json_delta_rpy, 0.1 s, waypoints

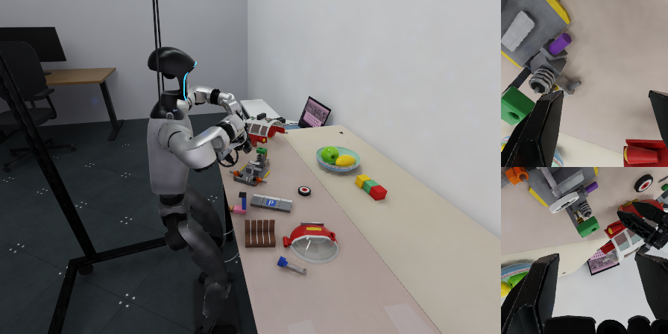R 228 -63 181, 34 63 -70, -49 75 44, 53. L 285 151 78, 29 -23 -93, -13 95 -28, 61. Camera 69 -845 587, 20 83 -53, 97 -23 0

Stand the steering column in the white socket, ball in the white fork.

{"right": {"position": {"x": 12.4, "y": 4.1, "z": -2.7}, "rotation": {"roll": 4.7, "pitch": 3.3, "yaw": -5.4}}, "left": {"position": {"x": -10.4, "y": 36.6, "z": -12.0}, "rotation": {"roll": 5.8, "pitch": 0.9, "yaw": 5.8}, "grip": 0.76}}
